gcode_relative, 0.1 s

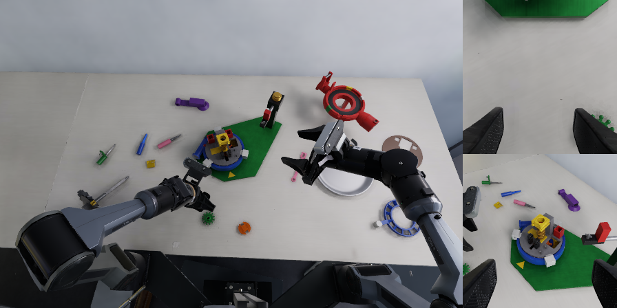R 283 -115 278, 42 76 -50, 87 -49 -1, 79. L 211 151 70, 26 -4 -97, -43 -90 -8, 56. Camera -17 24 871, 42 2 -91, 5 -100 0

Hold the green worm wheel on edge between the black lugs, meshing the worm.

T1 G91 G1 X0.0 Y0.0 Z0.0 A0.0 B0.0 C0.0 S79.5
T2 G91 G1 X-11.1 Y-8.6 Z-1.0 A0.5 B2.8 C-0.1 S57.0
